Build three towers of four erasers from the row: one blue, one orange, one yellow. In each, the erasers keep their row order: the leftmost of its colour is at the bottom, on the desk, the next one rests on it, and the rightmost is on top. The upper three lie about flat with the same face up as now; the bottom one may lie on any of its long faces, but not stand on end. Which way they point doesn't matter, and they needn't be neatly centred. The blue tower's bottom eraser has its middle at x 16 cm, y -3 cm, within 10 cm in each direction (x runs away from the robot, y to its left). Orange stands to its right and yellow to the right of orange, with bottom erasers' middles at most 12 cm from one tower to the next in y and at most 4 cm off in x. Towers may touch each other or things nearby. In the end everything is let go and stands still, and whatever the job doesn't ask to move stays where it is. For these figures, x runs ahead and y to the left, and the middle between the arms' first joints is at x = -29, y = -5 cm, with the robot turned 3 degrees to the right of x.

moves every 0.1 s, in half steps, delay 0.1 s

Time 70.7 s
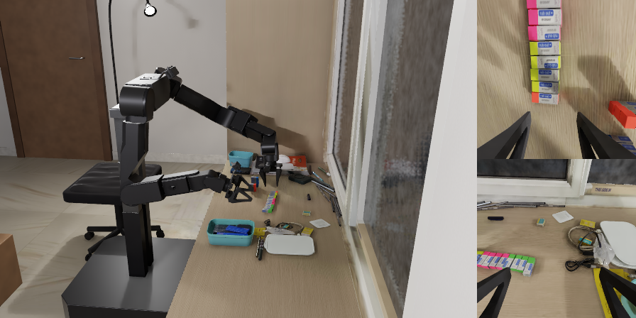C519 R514675636594534489490497401099e393675638 L538692696506598480403510522050e495623765

L512500483
L510502483
L510504483
L508500483
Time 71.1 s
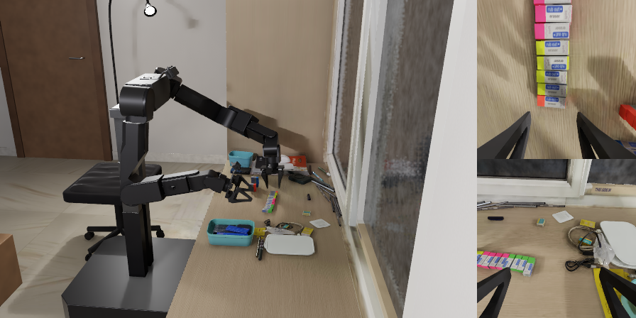C519 R514675636594534489490497401099e393675638 L540695696506598480403510522050e496622762

L504494485
L504490485
L504488485
L502488486
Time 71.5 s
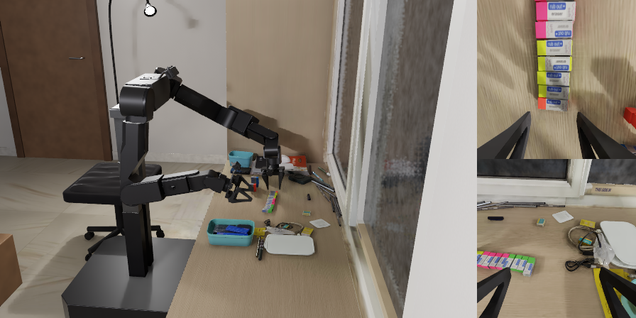C519 R514675636594534489490497401099e393675638 L541696696505598480403510521050e496621760

L502488484
L500490484
L499494490
hold
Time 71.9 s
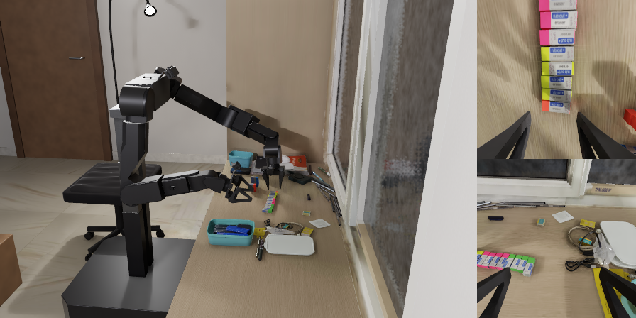C519 R514675636594534489490497401099e393675638 L541694694506598480403511522050e496621759

hold
hold
L500508500
L498514500
L498520500
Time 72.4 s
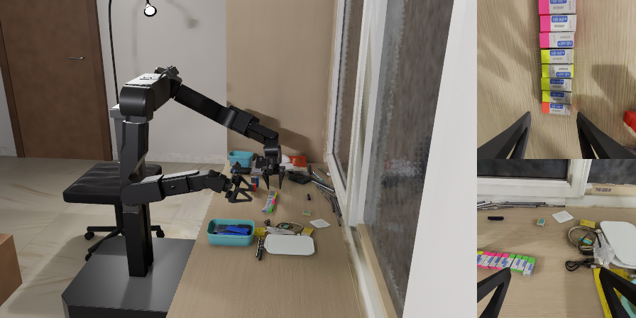C519 R514675636594534489490497401099e393675638 L541695694506598479403511523050e496621759

L496522498502502502500
L496522498
L498520500
L498516504
